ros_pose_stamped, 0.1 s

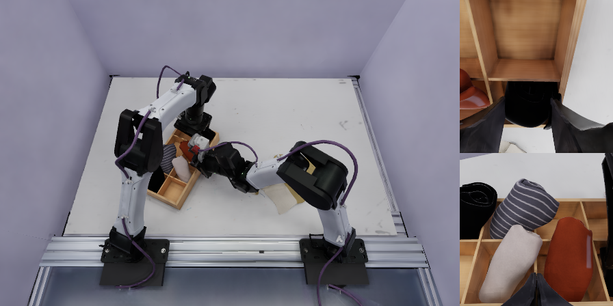R 281 143 62, 41 86 -32, 90 -43 0, 3. L 398 121 55, 5 19 -98, 92 -40 -3, 49. Camera -99 12 860, 46 0 -89, 0 -100 0
right_pose: {position: {x: 0.2813, y: 0.1427, z: 0.0615}, orientation: {x: -0.686, y: -0.434, z: -0.493, w: 0.313}}
right_gripper: {position: 0.0034}
left_pose: {position: {x: 0.3980, y: 0.1205, z: 0.0549}, orientation: {x: -0.832, y: -0.546, z: -0.074, w: 0.064}}
left_gripper: {position: 0.0490}

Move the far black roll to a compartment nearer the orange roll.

right_pose: {position: {x: 0.2815, y: 0.1428, z: 0.0615}, orientation: {x: -0.686, y: -0.434, z: -0.494, w: 0.312}}
right_gripper: {position: 0.0000}
left_pose: {position: {x: 0.3964, y: 0.1201, z: 0.0483}, orientation: {x: -0.834, y: -0.542, z: -0.080, w: 0.065}}
left_gripper: {position: 0.0121}
